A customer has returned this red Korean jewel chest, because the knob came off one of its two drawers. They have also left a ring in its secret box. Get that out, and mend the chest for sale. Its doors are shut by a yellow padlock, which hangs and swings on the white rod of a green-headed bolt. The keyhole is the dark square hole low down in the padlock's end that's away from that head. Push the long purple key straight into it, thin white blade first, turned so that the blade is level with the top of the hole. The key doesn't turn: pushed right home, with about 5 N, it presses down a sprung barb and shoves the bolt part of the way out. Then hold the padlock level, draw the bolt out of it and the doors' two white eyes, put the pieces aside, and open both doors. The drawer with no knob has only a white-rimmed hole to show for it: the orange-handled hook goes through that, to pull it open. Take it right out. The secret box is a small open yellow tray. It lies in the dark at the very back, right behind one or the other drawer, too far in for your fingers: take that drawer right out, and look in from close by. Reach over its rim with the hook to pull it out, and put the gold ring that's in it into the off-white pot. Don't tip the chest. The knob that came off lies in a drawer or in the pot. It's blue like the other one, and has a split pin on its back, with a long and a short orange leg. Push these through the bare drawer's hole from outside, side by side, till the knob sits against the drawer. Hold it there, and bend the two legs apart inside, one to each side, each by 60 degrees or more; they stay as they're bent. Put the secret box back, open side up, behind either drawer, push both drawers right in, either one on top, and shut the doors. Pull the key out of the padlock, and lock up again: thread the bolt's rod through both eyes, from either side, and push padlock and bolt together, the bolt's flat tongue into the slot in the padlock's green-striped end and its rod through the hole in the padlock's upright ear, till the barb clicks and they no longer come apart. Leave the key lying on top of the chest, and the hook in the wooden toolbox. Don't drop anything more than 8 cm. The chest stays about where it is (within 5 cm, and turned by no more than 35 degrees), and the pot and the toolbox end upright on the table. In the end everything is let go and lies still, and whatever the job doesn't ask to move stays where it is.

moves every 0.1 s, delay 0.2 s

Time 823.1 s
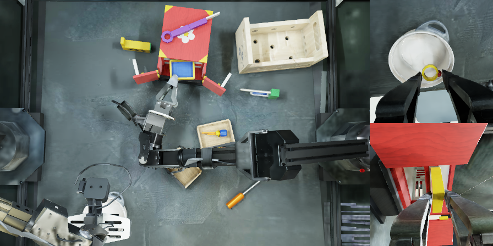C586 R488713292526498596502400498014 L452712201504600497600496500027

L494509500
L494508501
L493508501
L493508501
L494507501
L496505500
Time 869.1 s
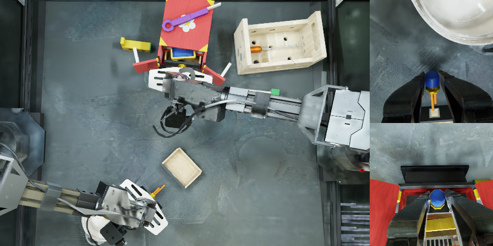C586 R499718293504594533401499512018 L472731217498600500431499572017

R501503498
R501502498
R501502498
R501502498
R501502498
R500501498
R500501498
R501502499
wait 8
R500501499499501499515
R500500499499501500515
R499499499500501500513
R497496501
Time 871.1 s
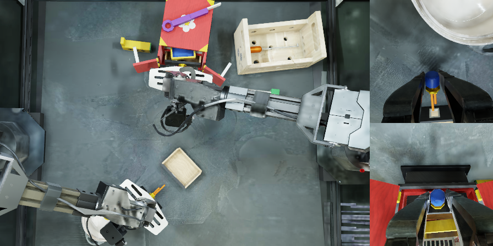C586 R499719293505594533401501513025 L472731217498600500431499572017

R497496501
R497497501
R497497500
R498498500
R499498500
hold
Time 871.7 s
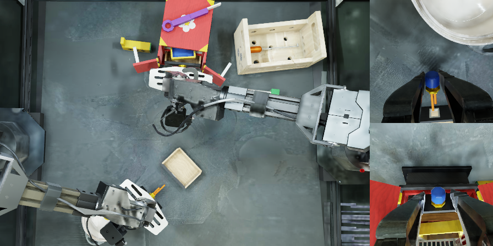C586 R499719293505594532401501513032 L472731217498600500431499572017

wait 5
R499499505
R498500510500502500500
R498500514
R500502515
R503504515
R503504514500501499500
R502504510
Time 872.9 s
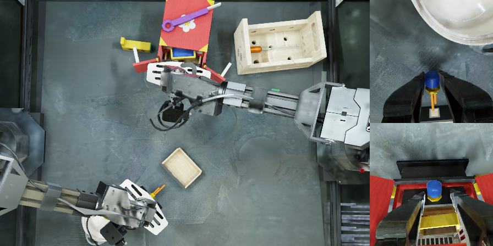C586 R498717296504594533401499515032 L472731217498600500431499572017

R502503510
R502503510
R502503509
R503503511
R503503512
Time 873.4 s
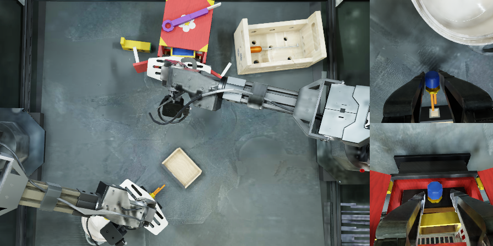C586 R498717299505594533401499515032 L472731217498600500431499572017

R503504511
R503504508
R502504505
R501503504
R501503503
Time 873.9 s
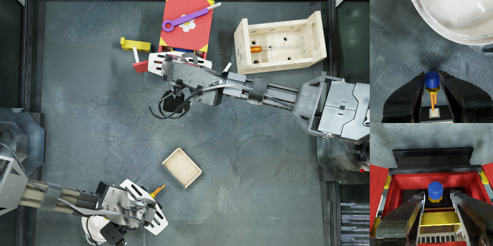C586 R499717302505594533401500516032 L472731217498600500431499572017

R502503503
R501502502
R501501502
hold
hold
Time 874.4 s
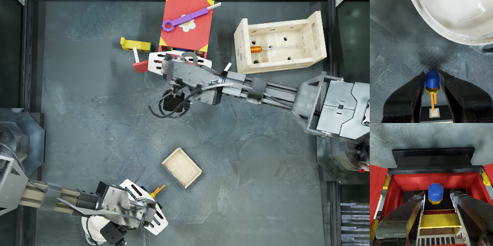C586 R499718302505594533401500516032 L472731217498600500431499572017

hold
R500496490
R499492480
R497488470500499500500
R495482462502497500500
R494483462505491501500
R496487466508487501500
R498492472510484501500
R498494475512482501500
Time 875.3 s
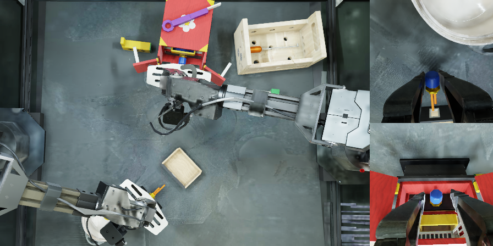C586 R499715294505593536401501512032 L472731217498600500431499572017

R498496477512480502500
R498496476511479502500
R498496477510479502500
R499496477510479502500
R499497477509478502500 L503502501
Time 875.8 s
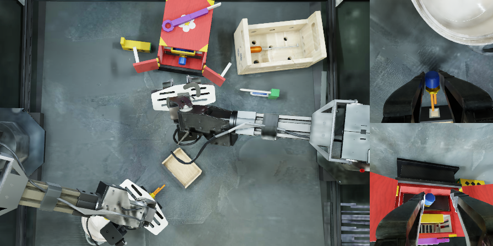C586 R499716287491585551401500483032 L472731217498600500431499572017

R499498476508478502500 L504504504
R499498475507478502500 L506505505
R499498476507478502500 L508506506
R499498476506478501500 L510506506
R499499475505478501500 L511505507
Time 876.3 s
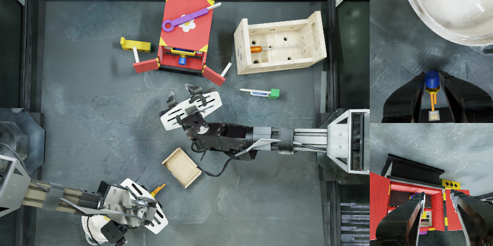C586 R499716283475579556410501457032 L472733217497600500431498573017

R499499474505477501500 L509502505
R499500473505476501500 L506500503
R499500473504475501500 L505498501
R499500473503476501500 L504498500
R499500472503476501500 L504498500
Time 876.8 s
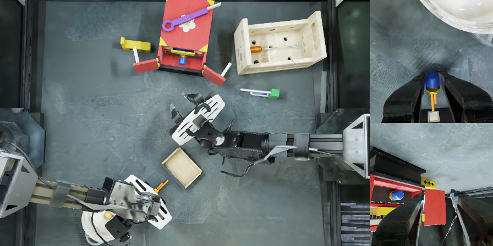C586 R499716278456574551427504431032 L474735219498600500431498572017

R499499472503476501500 L504499500
R499500472502477501500 L503499501
R499499473501478501500 L502500501
R499499473501477500500 L501499501
R499499474501477500500
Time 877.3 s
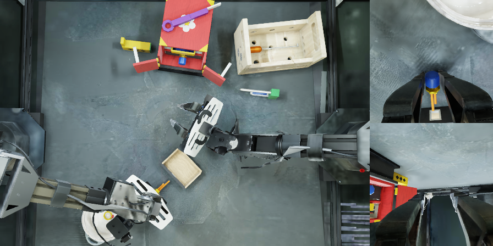C586 R496716271440571536454505411032 L474734219498600500431499572017

R500501475501477499500
R501501476501477498500
R504504472496479497500
R506506469490481497500
R508508469491481495500
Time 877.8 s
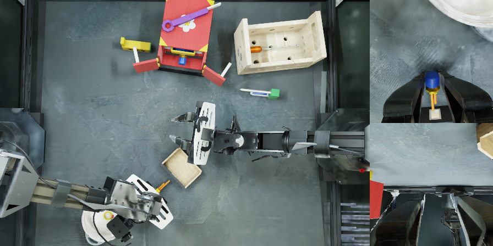C586 R494715263431571515486506401032 L475734219498600500431499572017

R509509472496479494500
R510510475501477493500
R508510476503477494500
R507510477502478494500
R506510477502478494500
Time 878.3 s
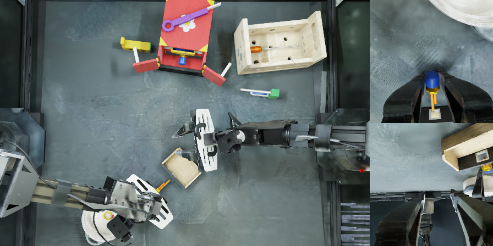C586 R495718253436575487518499402032 L475734219498600500431499572017

R506510478502478493500
R505509479503479494500
R505508478504478493500
R505507478504478493500
R505507477504478493500
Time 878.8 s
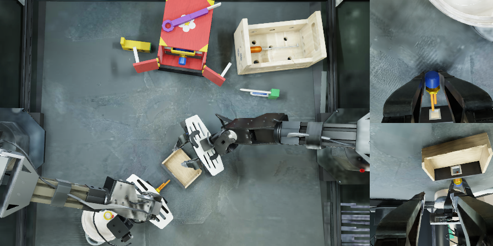C586 R495720247447581473545500411032 L475734219498600500431499572017

R504507477504480494500
R503505481503486496500
R503508485502492498500
R502509489501496499500
R502512491
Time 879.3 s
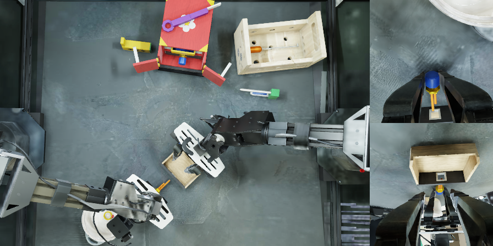C586 R495721242461586466566500425032 L475734219498600500431499572017

R502511490
R502511490
R502511490
R503511490
R504508490
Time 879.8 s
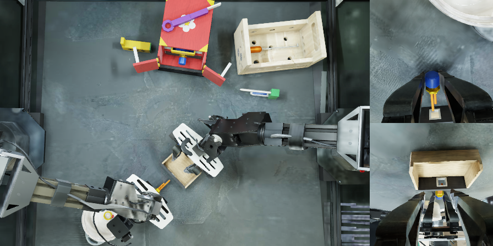C586 R494724242461586467567501425032 L475734219498600500431499572017

R504506490
R505505490
R505505490
R505505490
R505505490
R505505492
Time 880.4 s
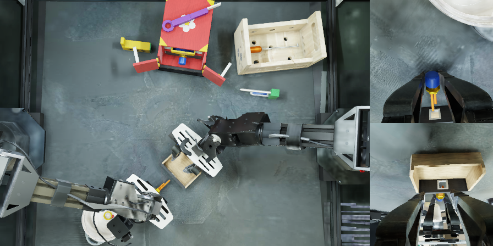C586 R494725242461586467567501425032 L475734219498600500431499572017

R503503495
R502501498
hold
hold
hold
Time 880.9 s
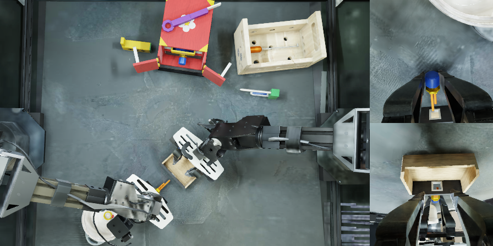C586 R495726239462586466568500426032 L475734219498600500431499572017

hold
R498506497 L502500502499499500490
R497511497 L504499503
R496511496 L505499504
R496510496 L504499503
R495507496 L504499500
R494506496 L503499499
R494503496 L503499499
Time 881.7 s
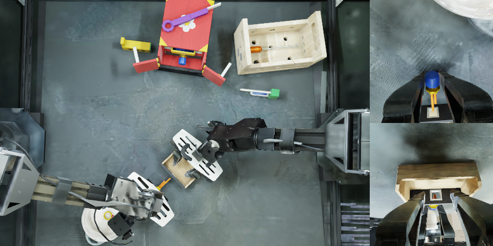C586 R495731238463586466568500427032 L475734221498600499431499572017

R492501496 L503499499
R490500496 L503499499
R490500496
R492498497
R493496499
